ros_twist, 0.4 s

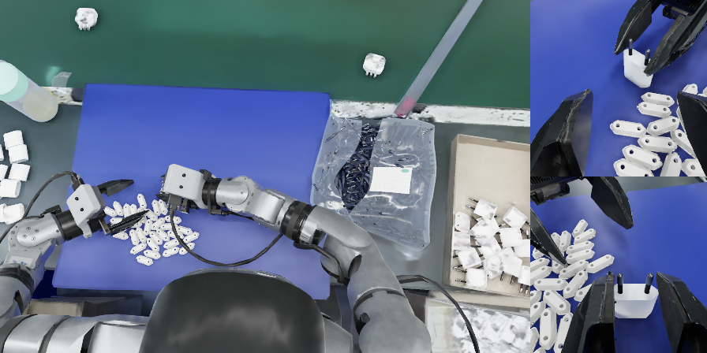R 230 195 40, 12 91 -40, 99 -13 0, 29. L 205 242 46, 51 -75 -43, -83 -56 1, 59. Camera 105 -4 725, 22 1 -97, 6 -100 0

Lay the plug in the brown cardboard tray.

right_twist: {linear: {x: 0.000, y: -0.002, z: 0.016}, angular: {x: 0.04, y: -0.01, z: -0.01}}
right_gripper: {position: 0.000}
left_twist: {linear: {x: 0.000, y: 0.000, z: 0.000}, angular: {x: 0.00, y: 0.00, z: 0.00}}
left_gripper: {position: 0.059}
